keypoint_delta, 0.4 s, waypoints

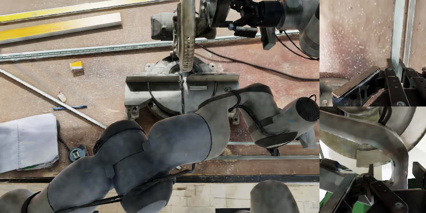R 173 678 562, -100 0 0, 0 0 -100, 65. L 378 1025 272, 2 100 1, -1 1 -100, 12. Camera 1097, 0 93 38, 100 0 0

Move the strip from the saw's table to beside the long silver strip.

R500500500500500495500500504 L511544504500500509499501484
